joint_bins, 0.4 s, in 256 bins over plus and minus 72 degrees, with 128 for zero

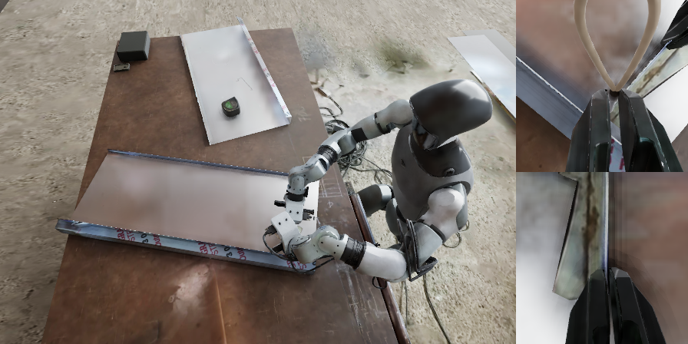R joints -68 -13 42 28 1 48 54, 325 26 16, 11 49 -87, 97 -26 -2, 1. L joints -76 47 -49 22 -22 52 -60, 360 106 82, 17 -46 -87, -90 -43 5, 6. Camera 457 437 903, -4 -58 -81, -100 8 -1

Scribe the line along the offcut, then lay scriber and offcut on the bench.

131 119 127 105 129 141 131 0 103 147 109 79 133 162 119 0
